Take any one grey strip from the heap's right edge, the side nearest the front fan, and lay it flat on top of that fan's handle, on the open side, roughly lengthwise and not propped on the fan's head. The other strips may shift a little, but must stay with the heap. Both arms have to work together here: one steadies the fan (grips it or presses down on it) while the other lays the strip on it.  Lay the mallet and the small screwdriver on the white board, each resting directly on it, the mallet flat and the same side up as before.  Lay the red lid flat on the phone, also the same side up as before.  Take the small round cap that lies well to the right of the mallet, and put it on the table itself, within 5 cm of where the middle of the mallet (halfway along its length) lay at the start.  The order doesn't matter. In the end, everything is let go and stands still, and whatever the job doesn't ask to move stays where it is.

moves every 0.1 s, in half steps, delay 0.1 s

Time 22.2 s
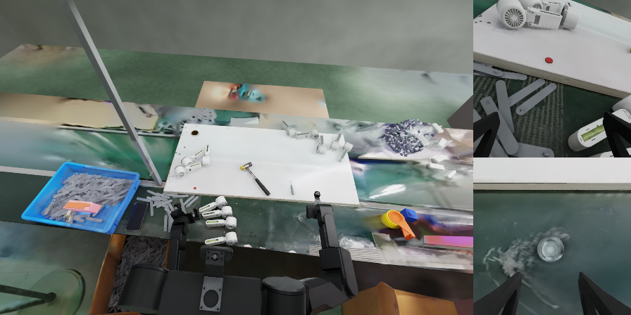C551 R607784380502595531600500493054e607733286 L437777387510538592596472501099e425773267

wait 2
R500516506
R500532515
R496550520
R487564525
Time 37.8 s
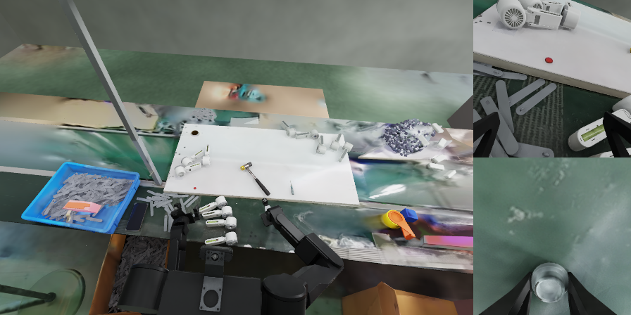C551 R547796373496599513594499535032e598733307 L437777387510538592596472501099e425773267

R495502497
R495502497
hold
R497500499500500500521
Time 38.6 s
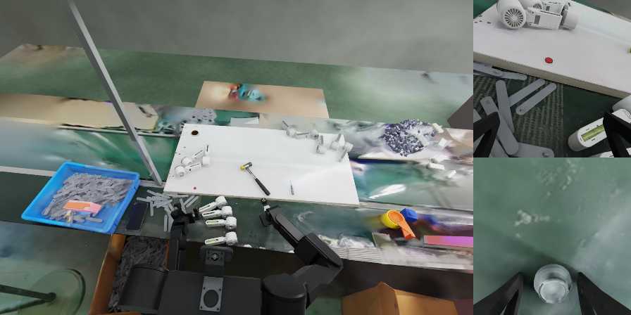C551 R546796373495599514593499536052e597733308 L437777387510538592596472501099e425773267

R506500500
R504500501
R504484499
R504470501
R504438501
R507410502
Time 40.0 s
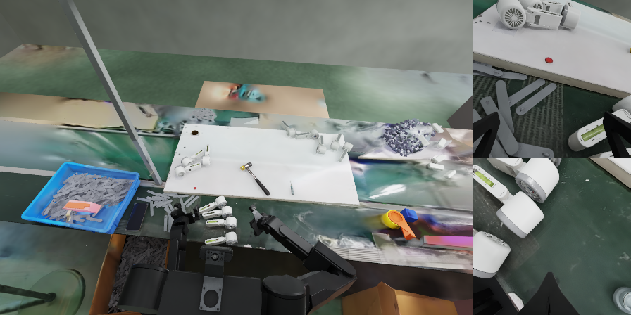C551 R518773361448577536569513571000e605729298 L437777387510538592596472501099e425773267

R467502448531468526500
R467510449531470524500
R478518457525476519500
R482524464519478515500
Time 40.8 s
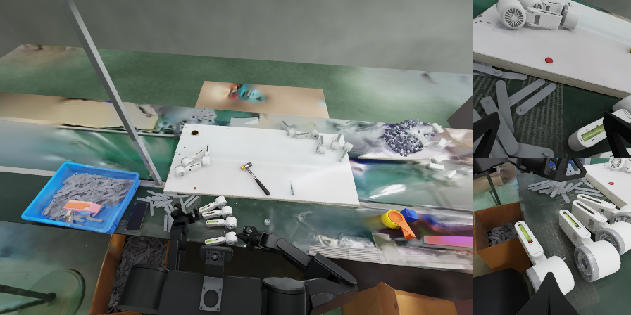C551 R500772345415542532535502593000e605733290 L437777387510538592596472501099e425773267

R503498510
R503498510
R502498508
R502498508
R502500506
R501500504
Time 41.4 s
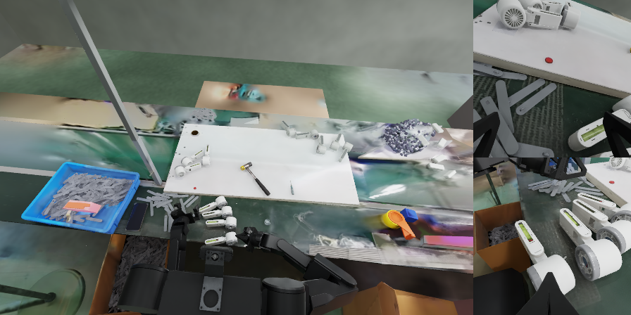C551 R501773345415541532536501593000e605734290 L437777387510538592596472501099e425773267

hold
hold
hold
L500500508492504502460
L502500514487506506460
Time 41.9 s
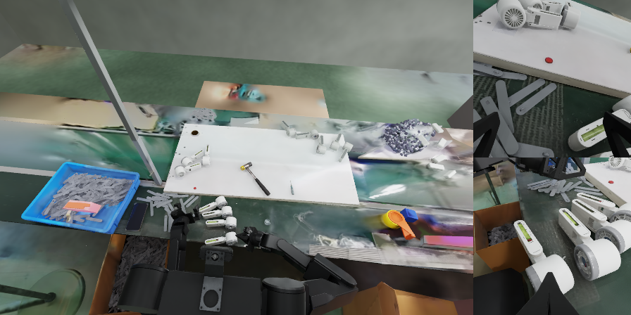C551 R501773345415541532536501593000e605734290 L437777386510540591596472501092e424773268

L499490538477514513460
L498490555464522520479
L495480571462524525495
L497488570456526526500
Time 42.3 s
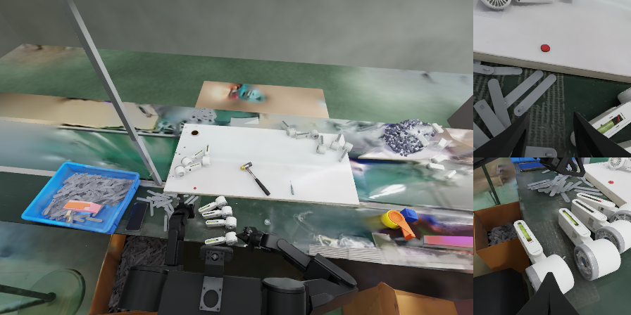C551 R501773345415541532536501593000e605734290 L438778392516562577598481495042e419772282

L501494569453528525500
L497498570451526526500
L496500568449526524500
L498502566448526522500e467410642
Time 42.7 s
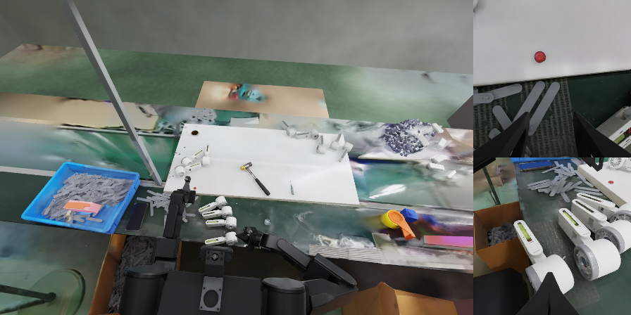C551 R501773345415541532536501593000e605734290 L439776405515587547598494479042e411762311

L495508564451522524500e419360649
L483516560452522528500
L455532552466516534500
L473542542478504515500e515422567
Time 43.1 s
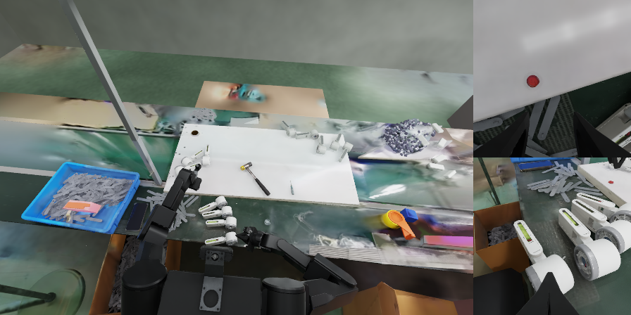C551 R501773345415541532536501593000e605734290 L441774418508598516592499461042e401738338

L492554515485500507500e517462534
L496548501492500507500
L498526501
L501512497
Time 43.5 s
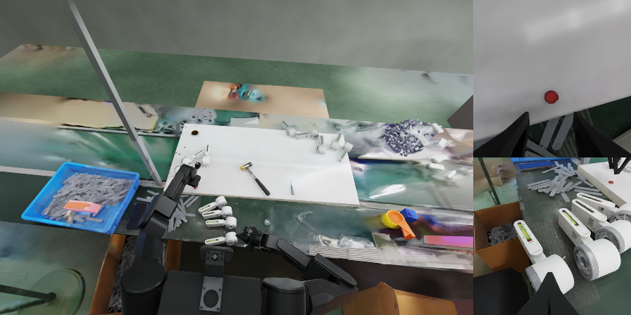C551 R501773345415541532536501593000e605734290 L438781422505600509592499461042e402729346

L506506498
L506504498
L506502500
L506502500
L506504498
hold
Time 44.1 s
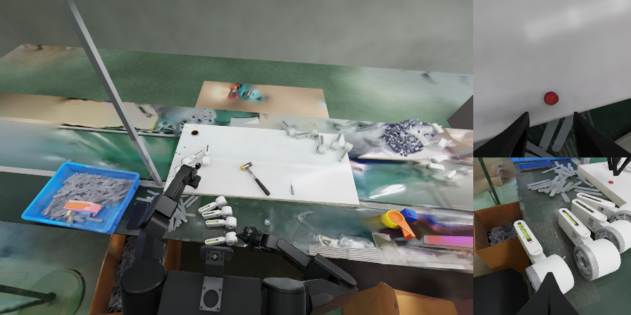C551 R501773345415541532536501593000e605734290 L438782422504600508592499461042e403730346

hold
hold
L501512502
L499524503
L498532501
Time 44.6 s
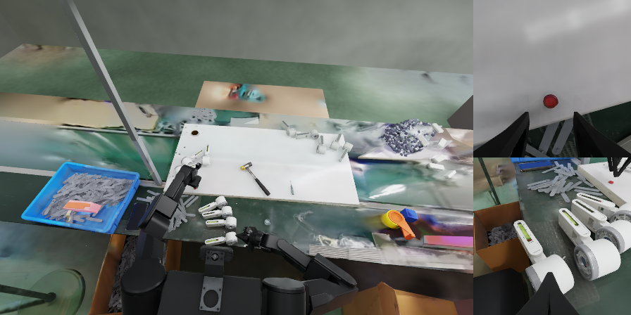C551 R501773345415541532536501593000e605734290 L439783422504599509592500461042e403730346

L498534501
L497530499e504490507
L499524496e502488508
L492514496
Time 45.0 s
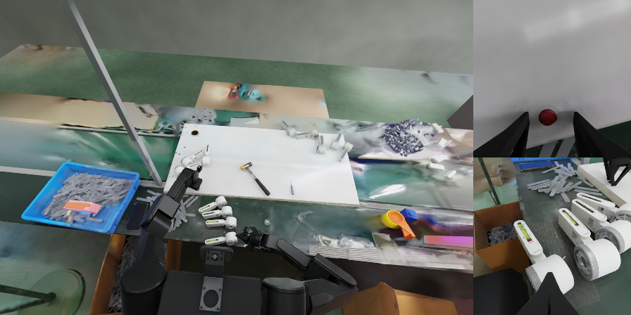C551 R501773345415541532536501593000e605734290 L439789423504600509592500460042e405730347

L491508499
L491508497
L491506497
L491508497
L491506497
L491506497
L491506497
L491508497498498501469
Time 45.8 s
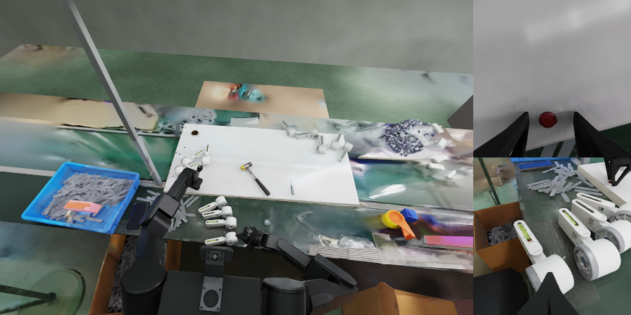C551 R501773345415541532536501593000e605734290 L439789423504600509592500460042e405728348

L491508497498498501469
L490508495496498501482
L492508494
L492508496
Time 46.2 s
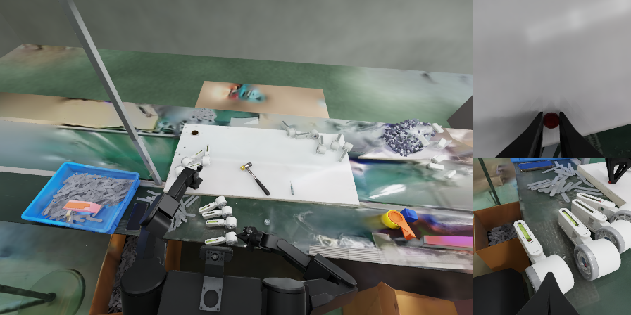C551 R501773345415541532536501593000e605734290 L439789423503599509592501460015e405728348

L494508495
L494492495497498499506
L494478495
L487456492500502500500
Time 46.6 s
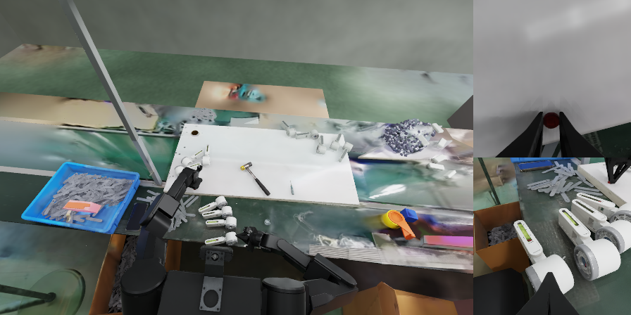C551 R501773345415541532536501593000e605734290 L439789423503600507592500460015e404728347

L476438491504506499500
L440452475506520498500
L413474458503532497500e397472459
L385490442500536500500e383462448
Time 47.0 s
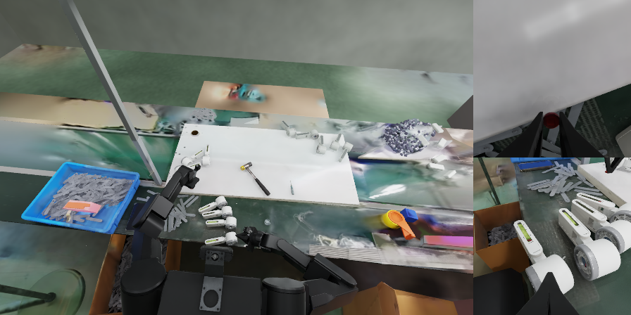C551 R501773345415541532536501593000e605734290 L434781418506600507587498450015e396726344

L368490441503540510500
L387492439503540501500
L394498435500540500500
L390502436501540502500e426448450
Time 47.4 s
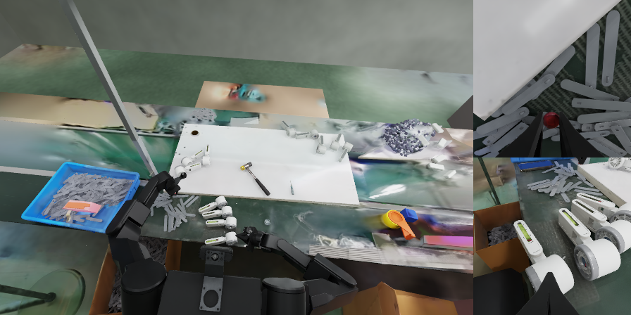C551 R501773345415541532536501593000e605734290 L411781406507600505567499426015e376719334

L386500437501538502500e433444454
L379502435499538504500
L382500443501538504500
L381502441501534502500
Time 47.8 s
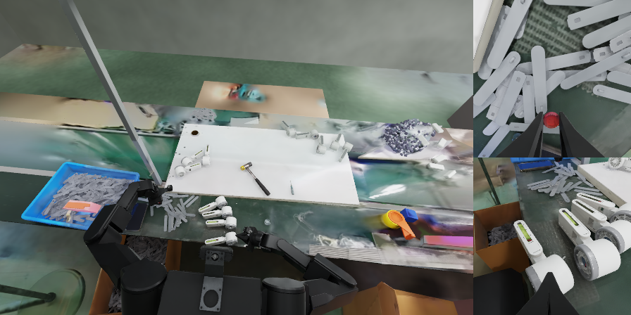C551 R501773345415541532536501593000e605734290 L391783393509600503538499408015e364711325

L381504441501534502500
L398502448500528500500
L420498460501522497500
L450494476502516499500
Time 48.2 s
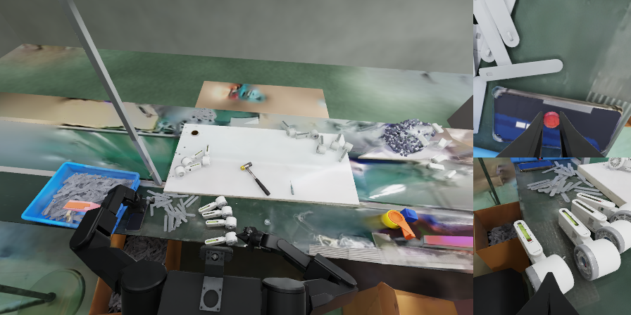C551 R501773345415541532536501593000e605734290 L369785381508600501513499401015e358706318

L471490482500510500500
L491494492500508500500e494474502
L500490500e497478503
L493486504
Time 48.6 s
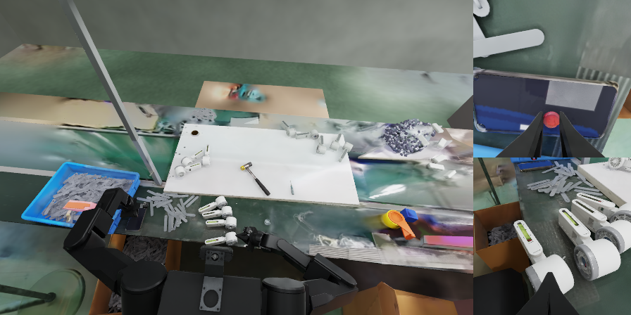C551 R501773345415541532536501593000e605734290 L364786377509600498508498400015e356702317

L492490502
L492490502
L493490504
L495492504
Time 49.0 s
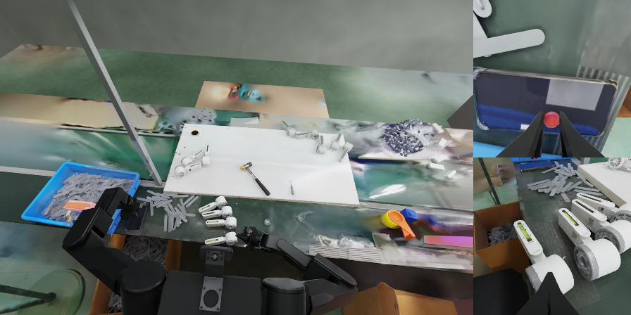C551 R501773345415541532536501593000e605734290 L363786377509600499507498400015e356701317

L501496502
hold
hold
hold
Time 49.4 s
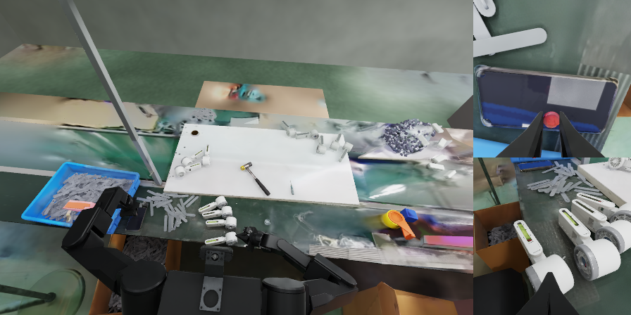C551 R501773345415541532536501593000e605734290 L363785378509600499507499400015e356701317

hold
L499512503
L499524504
L501538502
L504546501
L511542501
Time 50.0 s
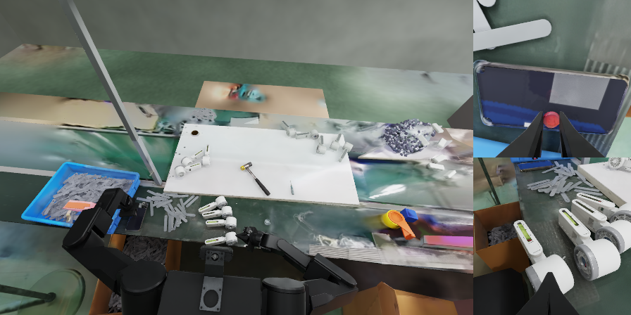C551 R501773345415541532536501593000e605734290 L361788379508600501507501400015e356701318

L510538497
L505526494
L504518492e505500509
L505514496
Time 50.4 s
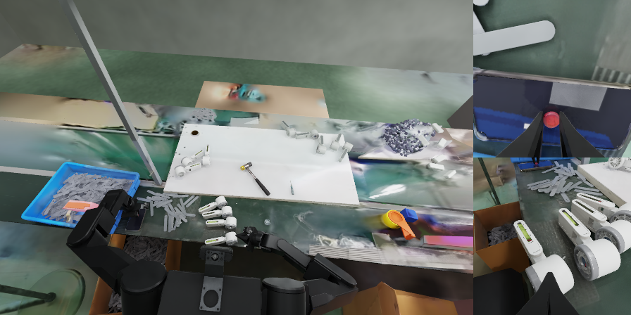C551 R501773345415541532536501593000e605734290 L362792379508600501507501400015e358703320

L505510494
L506508498
L505508496
L506506500
L504506501
L504506501499500498518
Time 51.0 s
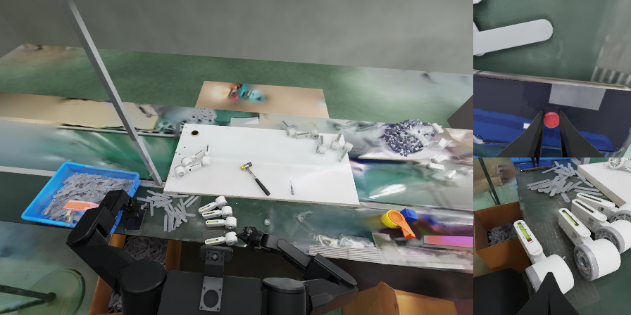C551 R501773345415541532536501593000e605734290 L362793379508600501507500400015e358703320

L504506499500500500518
L506504500500502500512
L506504506
L506504506
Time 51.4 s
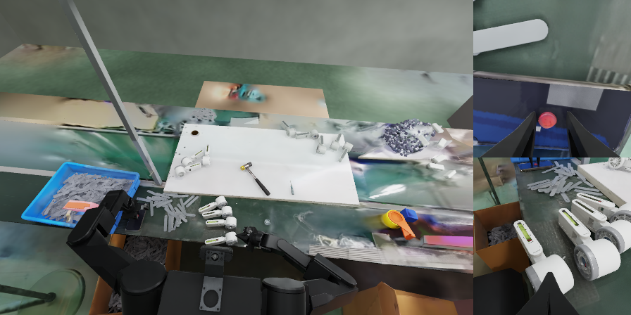C551 R501773345415541532536501593000e605734290 L362793378509600499507498400029e358703320

L506504506
L506488506
L506470506
L511448507502498499488
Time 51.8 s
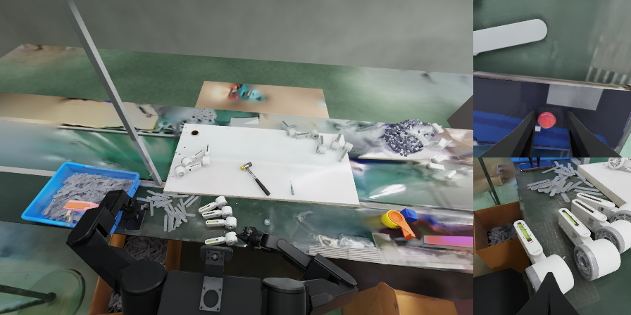C551 R501773345415541532536501593000e605734290 L362793378508600498507498400031e358702320

L520432510504498499487
L546444526504486499493
L578470528501472496500
L606498532496468495500e519524521
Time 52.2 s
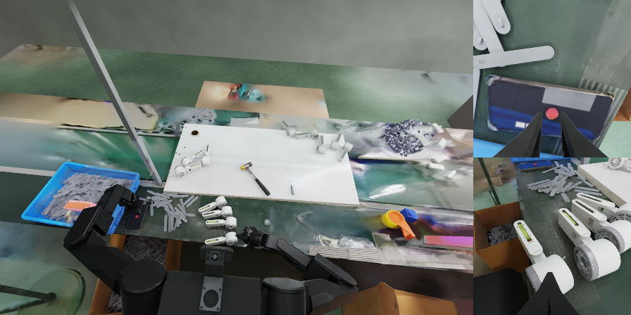C551 R501773345415541532536501593000e605734290 L370782381508600500517498401017e357702319

L627514523491466492500e527522531
L626512521489470499500
L639498528493470492500
L642502527493470492500
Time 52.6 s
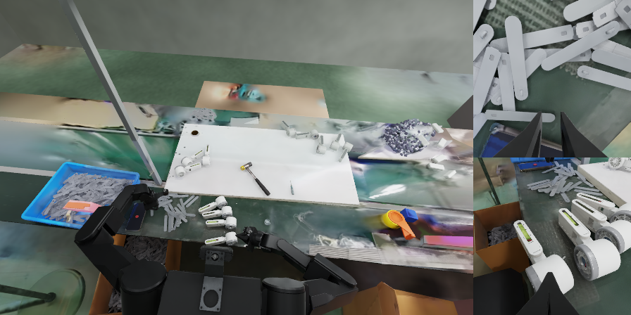C551 R501773345415541532536501593000e605734290 L393783387512599497546491412017e362708324

L644500526494470494500
L640500525496470493500
L639502522495470489500
L608516517495482491500
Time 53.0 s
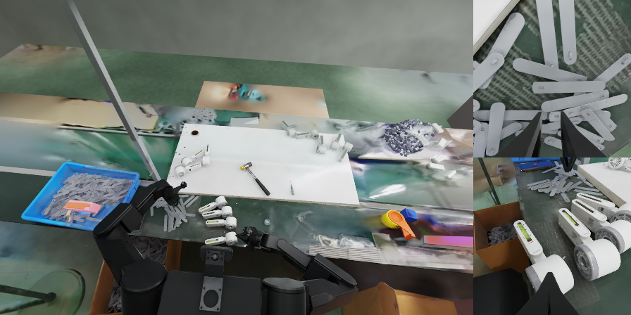C551 R501773345415541532536501593000e605734290 L419785394516599496569486428017e371715332

L582526514498492494500
L538534507499494498500e527506521
L507536502e512496513
L486524496
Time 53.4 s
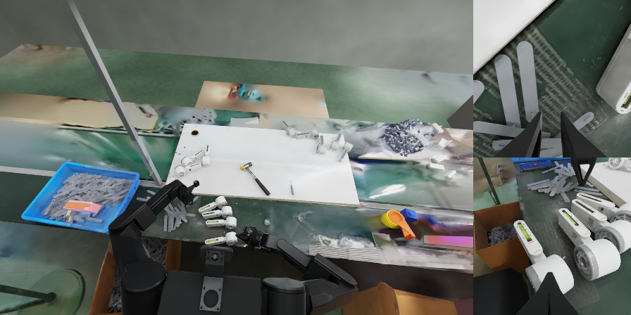C551 R501773345415541532536501593000e605734290 L436790396521598496571482432017e380721337

L487502506
L494494508
L494492508
L494492506
L495494506
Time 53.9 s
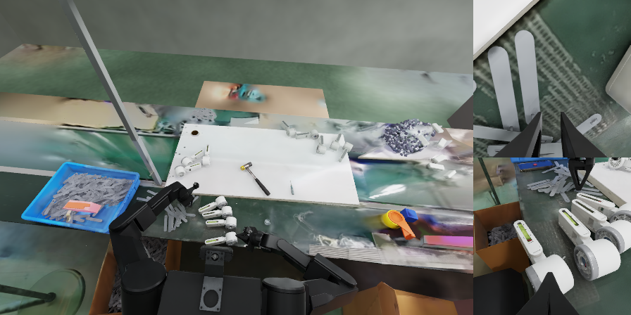C551 R501773345415541532536501593000e605734290 L435792395520598495572482433017e380720338

hold
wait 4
L493508504
L490518509500496500500
L492524509
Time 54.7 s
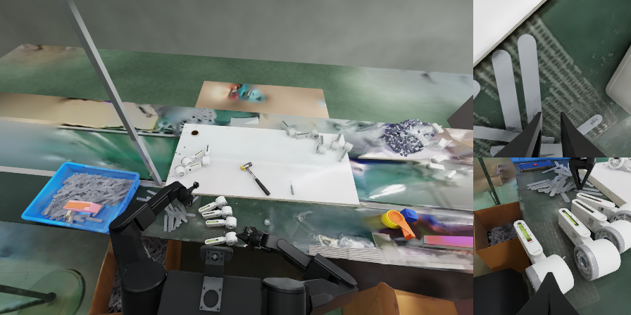C551 R501773345415541532536501593000e605734290 L434792396521598496572482433017e380720338

L499526503
L506520498
L513514494
L513508494
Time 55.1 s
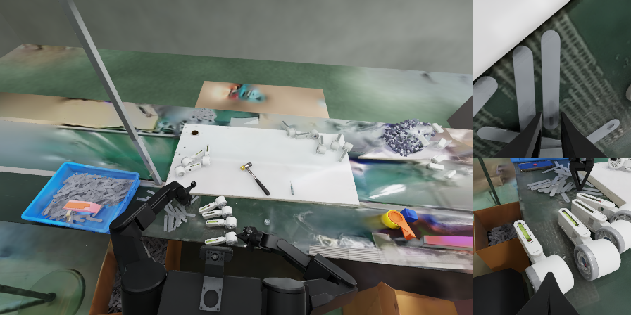C551 R501773345415541532536501593000e605734290 L431794398520598497574482436017e381720338

L511508495
L513508494
L511508495
L509506495
L503504497
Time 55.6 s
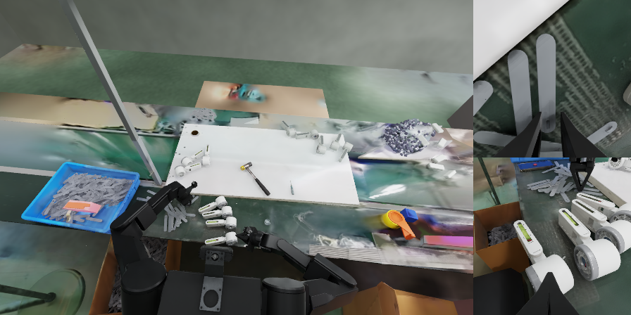C551 R501773345415541532536501593000e605734290 L432795398521598497574482435017e381721338

L501504497
L501504497
L501504497
L501504497
L501502497
L499502498
hold
L501502497
L501504497500500500507
L501504497500502500507
L499502498500500500509
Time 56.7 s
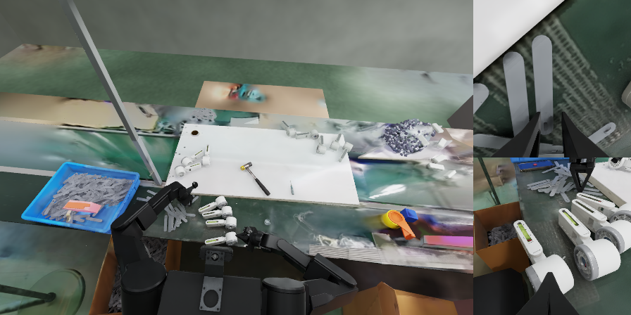C551 R501773345415541532536501593000e605734290 L433795398521598496573482434021e382721338

L498502501500498500506
L496502501501498504508
L496504501504498505507e497490505
L494504502506500506509e497488503
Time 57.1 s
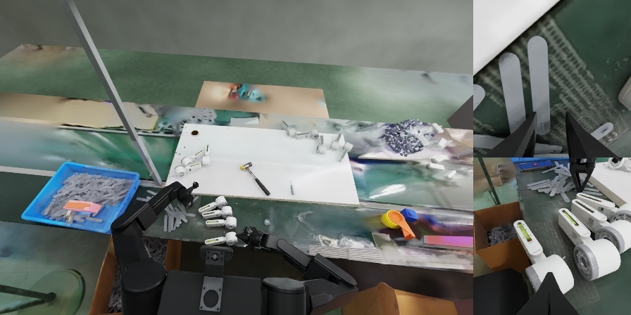C551 R501773345415541532536501593000e605734290 L434795397520598497573483434028e382721338

L492504502506500506506
L490504503506498506508
L490504503506496506507
L489506504506496506505
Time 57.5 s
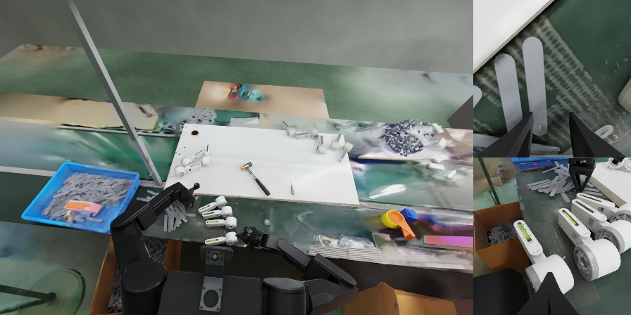C551 R501773345415541532536501593000e605734290 L434795397516599500573488433035e382720339

L488506502504498507500
L493502498504500507500
L493502498506500506500
L492502496504500507500
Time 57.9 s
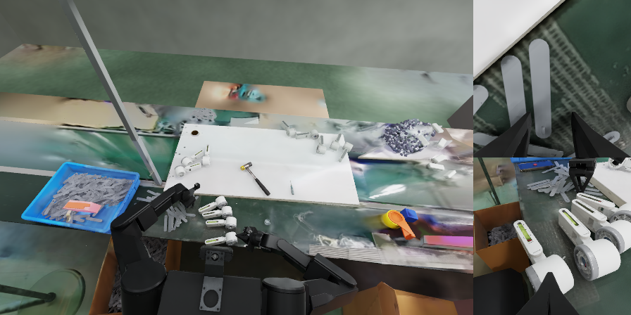C551 R501773345415541532536501593000e605734290 L434795398512599504574494433038e382720339

L494500495504500505500
L494500495
L495500497
L493502498
